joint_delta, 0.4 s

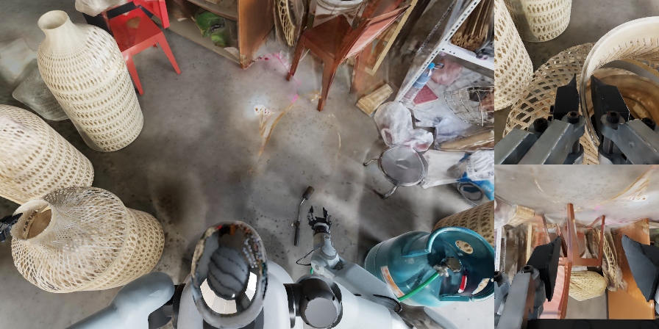R joints -118 21 37 134 -115 -7 -46, 366 -357 384, 83 -14 -53, 17 99 0, 50. L joints 15 46 46 -80 -93 7 59, 251 724 680, 77 -7 -64, -9 -100 0, 11. Camera 10 -22 1554, 44 -1 -90, 0 -100 1

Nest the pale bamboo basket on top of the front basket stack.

R500500500500500500500501 L493492518493503485486489
